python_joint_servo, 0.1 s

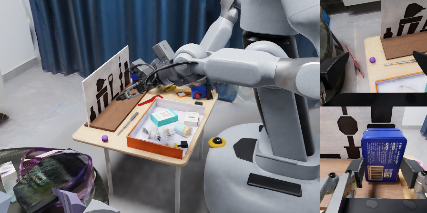R joints -33 67 -64 49 65 43 36, 564 -184 59, 96 3 -27, 3 -100 0, 52. L joints 90 -69 -24 -116 -14 27 -5, 420 223 213, 81 -11 -57, -16 -99 -3, 98. Camera -54 1102 756, 32 -80 -51, -93 -36 -1
right.servo_j([-0.570, 1.162, -1.125, 0.851, 1.139, 0.756, 0.627])
right.gripper.move(0.052)
left.servo_j([1.575, -1.204, -0.422, -2.021, -0.239, 0.475, -0.079])
left.gripper.move(0.098)

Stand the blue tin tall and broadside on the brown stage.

right.servo_j([-0.582, 1.182, -1.105, 0.815, 1.142, 0.761, 0.605])
right.gripper.move(0.042)
